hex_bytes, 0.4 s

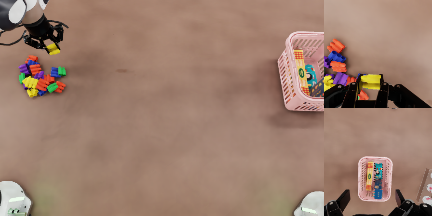R 562 433 548, 2 100 -1, 100 -2 3, 91. L -416 794 571, 1 100 -1, 91 0 41, 37. Camera 892, 0 93 38, 100 0 0

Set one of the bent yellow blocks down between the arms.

78A6B89458008008000006449C883681A79F880FFF
